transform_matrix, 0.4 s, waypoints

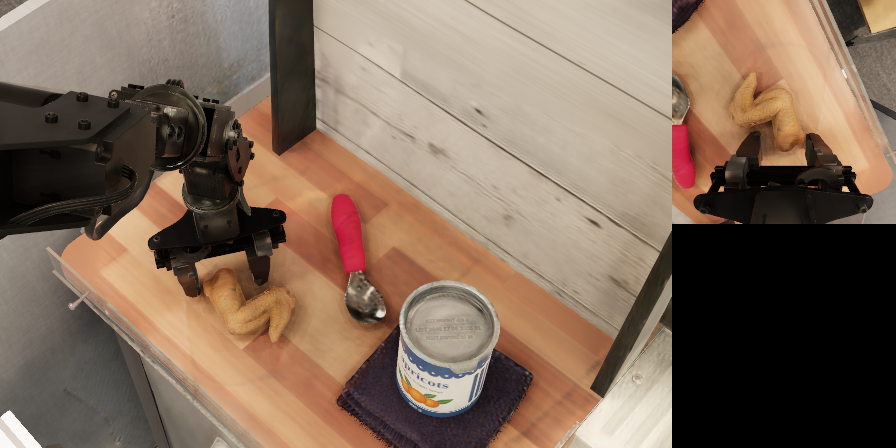R 273 185 21, 0 0 -100, -88 47 0, 40. Camera 56 -178 638, 40 44 -80, 74 -68 0
matrix: -0.469 -0.883 0.003 0.273 -0.883 0.469 0.003 0.185 -0.005 -0.001 -1.000 0.021; gripper: 0.040

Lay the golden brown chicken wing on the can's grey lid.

matrix: -0.468 -0.884 0.000 0.273 -0.884 0.468 0.002 0.184 -0.002 0.001 -1.000 0.025; gripper: 0.000
